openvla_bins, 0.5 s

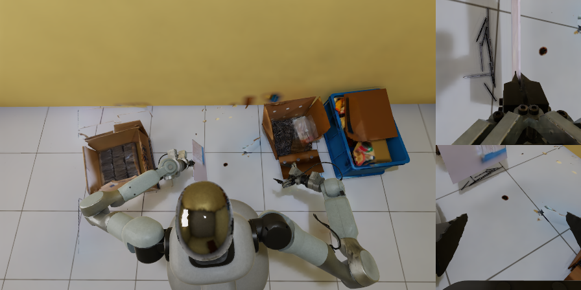R 326 145 1280, -70 -19 68, 51 -81 29, 92. L -146 112 1434, 35 1 94, 92 -22 -34, 2. Camera 1621, -1 -32 -95

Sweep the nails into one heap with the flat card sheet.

128 128 128 128 128 128 255 119 146 131 129 153 221 0
